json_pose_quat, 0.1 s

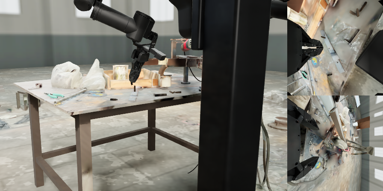R 274 -320 243, 79 24 -56, 30 -95 1, 108. L 346 145 78, 31 19 -93, -54 84 -1, 9. Camera -980 663 277, 90 -39 -19, -40 -92 0
{"right": {"position": [0.274, -0.320, 0.243], "rotation": [0.069, -0.872, -0.134, -0.467], "gripper": 0.108}, "left": {"position": [0.346, 0.145, 0.078], "rotation": [0.179, -0.275, 0.944, 0.048], "gripper": 0.009}}

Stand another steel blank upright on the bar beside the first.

{"left": {"position": [0.357, 0.127, 0.060], "rotation": [0.237, -0.233, 0.941, 0.060], "gripper": 0.000}}
